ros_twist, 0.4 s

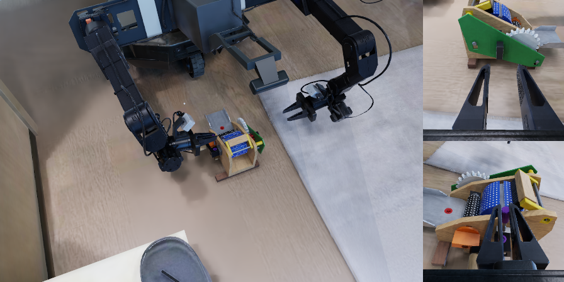R 259 -101 172, 5 98 -17, 97 -1 25, 9. L 274 189 156, -1 -98 -17, -100 1 0, 26. Camera 806 -337 1129, -47 20 -86, 39 92 0

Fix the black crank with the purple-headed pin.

right_twist: {linear: {x: -0.006, y: -0.004, z: -0.033}, angular: {x: -0.01, y: -0.18, z: 0.03}}
right_gripper: {position: 0.004}
left_twist: {linear: {x: 0.000, y: 0.000, z: 0.000}, angular: {x: 0.00, y: 0.00, z: 0.00}}
left_gripper: {position: 0.028}
